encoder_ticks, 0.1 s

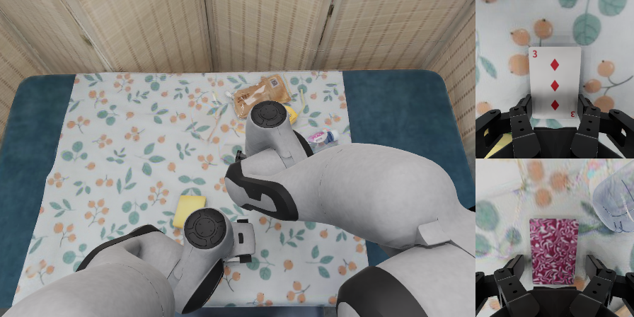R joints 11 33 8 -118 -9 150 -5, 553 -48 12, 0 0 -100, -23 -97 0, 76. L joints -32 10 2 -159 0 168 11, 333 64 19, 0 1 -100, -100 -9 0, 52. Camera 240 2 863, 38 2 -92, 1 -100 -1
2177,2419,2144,705,1941,3755,1992,76,1689,2157,2073,244,2045,3960,2172,52

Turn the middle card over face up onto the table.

2177,2419,2144,705,1941,3756,1993,70,1690,2153,2073,241,2046,3961,2173,40
